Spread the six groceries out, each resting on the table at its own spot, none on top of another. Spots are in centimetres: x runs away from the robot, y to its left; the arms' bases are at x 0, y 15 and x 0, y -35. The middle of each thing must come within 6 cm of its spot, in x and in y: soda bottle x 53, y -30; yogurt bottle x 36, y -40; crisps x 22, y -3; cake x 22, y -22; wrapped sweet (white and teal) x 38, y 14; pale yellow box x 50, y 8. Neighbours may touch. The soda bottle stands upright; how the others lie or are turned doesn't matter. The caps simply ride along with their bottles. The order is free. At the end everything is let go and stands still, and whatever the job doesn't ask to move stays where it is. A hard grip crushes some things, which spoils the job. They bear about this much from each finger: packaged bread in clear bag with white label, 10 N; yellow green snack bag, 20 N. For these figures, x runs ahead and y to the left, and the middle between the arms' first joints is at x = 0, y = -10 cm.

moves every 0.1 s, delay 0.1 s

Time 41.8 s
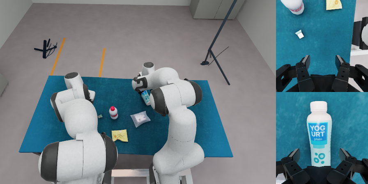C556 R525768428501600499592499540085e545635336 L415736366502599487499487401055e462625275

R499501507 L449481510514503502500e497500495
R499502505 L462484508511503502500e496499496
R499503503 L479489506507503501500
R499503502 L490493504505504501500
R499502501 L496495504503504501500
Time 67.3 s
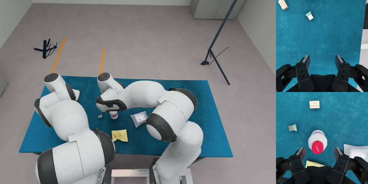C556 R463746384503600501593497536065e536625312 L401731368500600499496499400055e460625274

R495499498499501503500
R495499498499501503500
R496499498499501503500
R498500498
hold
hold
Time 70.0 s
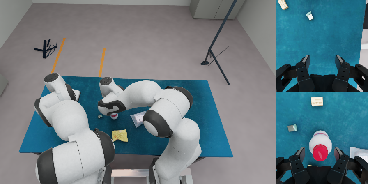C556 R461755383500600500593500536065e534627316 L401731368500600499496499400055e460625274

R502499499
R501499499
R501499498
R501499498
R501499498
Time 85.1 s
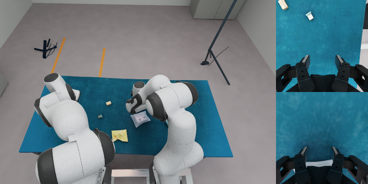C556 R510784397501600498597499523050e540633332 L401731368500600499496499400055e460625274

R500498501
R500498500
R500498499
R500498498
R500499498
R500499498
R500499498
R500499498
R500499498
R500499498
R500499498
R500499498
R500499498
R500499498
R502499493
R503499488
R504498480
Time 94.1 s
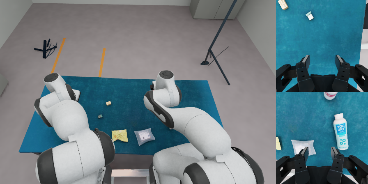C556 R541726371501600499597500523050e565624261 L401731368500600499496499400055e460625274

done
